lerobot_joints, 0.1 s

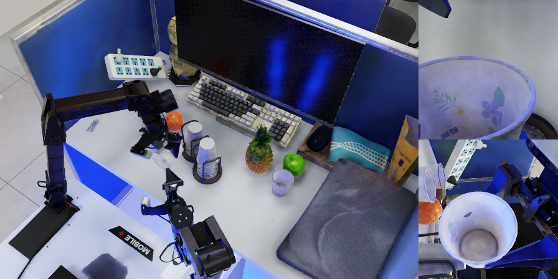R joints 59 80 6 79 8 -88, 200 -28 171, 64 77 6, 0 -8 100, 88. L joints -37 104 100 -73 19 145, 276 28 180, -4 -39 -92, 5 92 -39, 62. Camera -294 -497 1241, 51 33 -79, 55 -84 0
{"right_j1.pos": 59.2, "right_j2.pos": 79.8, "right_j3.pos": 5.9, "right_j4.pos": 79.1, "right_j5.pos": 8.5, "right_j6.pos": -88.5, "right_grip.pos": 100, "left_j1.pos": -36.9, "left_j2.pos": 103.7, "left_j3.pos": 99.7, "left_j4.pos": -73.1, "left_j5.pos": 19.4, "left_j6.pos": 144.7, "left_grip.pos": 71}

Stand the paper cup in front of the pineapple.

{"right_j1.pos": 59.7, "right_j2.pos": 80.1, "right_j3.pos": 6.8, "right_j4.pos": 78.4, "right_j5.pos": 9.0, "right_j6.pos": -88.4, "right_grip.pos": 100, "left_j1.pos": -36.8, "left_j2.pos": 103.8, "left_j3.pos": 99.9, "left_j4.pos": -73.6, "left_j5.pos": 19.8, "left_j6.pos": 145.1, "left_grip.pos": 67}
